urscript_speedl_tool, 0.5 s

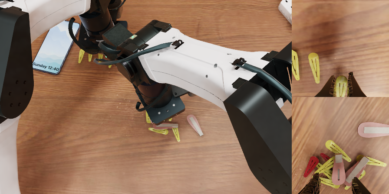R -1 652 291, 10 99 9, 45 3 -89, 35. L -119 666 450, 3 99 13, 100 -2 -10, 12. Camera 699, -5 90 44, 100 6 0

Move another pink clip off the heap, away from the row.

speedl(in_tool([0.000, 0.000, 0.000, 0.00, 0.00, 0.00]), a=5) # right
rq_move(159) # right
speedl(in_tool([0.001, 0.000, 0.001, 0.01, 0.00, 0.01]), a=5) # left
rq_move(255) # left
